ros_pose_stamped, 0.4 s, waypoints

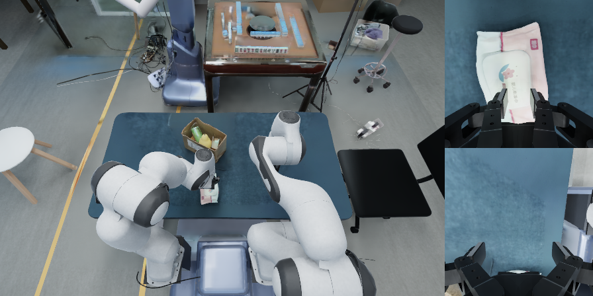R 327 -251 304, 0 1 -100, -100 -1 0, 85. L 321 48 71, 1 2 -100, 6 100 2, 30. Camera -149 -33 1235, 51 0 -86, -1 -100 0
right_pose: {position: {x: 0.3275, y: -0.2512, z: 0.3042}, orientation: {x: -0.712, y: 0.702, z: 0.005, w: 0.003}}
right_gripper: {position: 0.0849}
left_pose: {position: {x: 0.3209, y: 0.0477, z: 0.0706}, orientation: {x: 0.029, y: 1.000, z: 0.008, w: 0.006}}
left_gripper: {position: 0.0296}

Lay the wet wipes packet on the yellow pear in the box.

left_pose: {position: {x: 0.3753, y: 0.0373, z: 0.0752}, orientation: {x: 0.071, y: 0.997, z: -0.002, w: 0.003}}
left_gripper: {position: 0.0850}
